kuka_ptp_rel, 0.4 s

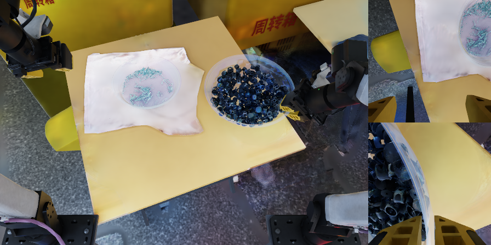R joints -7 78 50 -45 -27 30, 283 -268 113, 33 42 -85, -45 -72 -53, 7. L joints 4 89 86 -71 10 -4, 328 305 208, 28 -15 -95, 9 -98 19, 61. Camera -125 4 716, 52 -1 -86, 0 -100 1

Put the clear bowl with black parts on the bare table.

R: PTP_REL {A1 -8.49, A2 1.54, A3 -2.32, A4 -1.17, A5 -1.68, A6 -9.87}
R: GRIP(0.0)
L: PTP_REL {A1 -1.91, A2 7.40, A3 -0.52, A4 4.79, A5 3.41, A6 -4.65}
L: GRIP(50.9)
